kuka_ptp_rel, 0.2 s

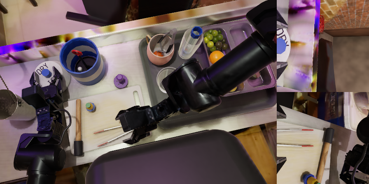R joints 95 -151 -45 -122 -60 8 -8, 205 57 64, -10 71 -70, 99 14 0, 70. L joints 22 23 -8 -108 23 6 18, 451 284 68, 96 8 -26, 8 -100 1, 61. Camera 152 15 821, 22 -4 -98, -20 -98 0

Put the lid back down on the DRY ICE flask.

R: GRIP(70.1)
L: PTP_REL {A1 0.11, A2 0.04, A3 0.09, A4 -0.08, A5 0.10, A6 0.15, A7 0.06}
L: GRIP(21.1)
